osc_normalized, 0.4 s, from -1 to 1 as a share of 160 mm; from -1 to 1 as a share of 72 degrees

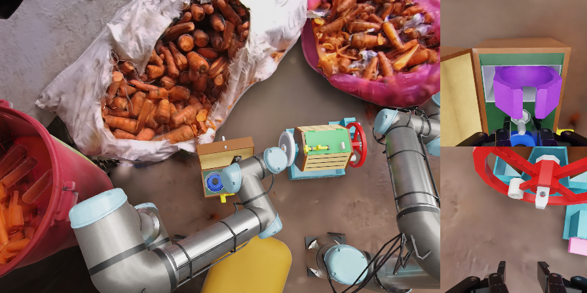R 410 -526 119, -20 14 -97, 96 24 -17, 43. L 295 58 100, -5 38 -92, -99 -14 -1, 30. Camera 136 112 1256, 24 -1 -97, -2 -100 1

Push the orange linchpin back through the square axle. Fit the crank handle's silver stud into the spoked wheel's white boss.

[-0.138, -0.206, -0.146, -0.254, -0.207, 0.205, 0.03, 0.002, 0.001, -0.002, 0.000, 0.000, 0.000, 0.32]
